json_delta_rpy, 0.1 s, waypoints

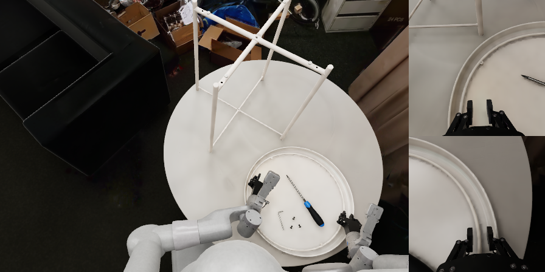R 175 -522 51, 58 -38 -72, -51 -86 5, 22. L 359 -216 54, 71 -43 -56, -56 -83 -7, 22. Camera 128 49 1113, 39 -4 -92, -11 -99 0

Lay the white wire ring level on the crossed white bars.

{"right": {"position": {"x": -1.7, "y": -3.3, "z": 0.5}, "rotation": {"roll": -0.4, "pitch": -0.2, "yaw": -0.6}}, "left": {"position": {"x": -2.1, "y": -1.4, "z": -1.5}, "rotation": {"roll": -0.1, "pitch": -0.4, "yaw": -0.3}}}
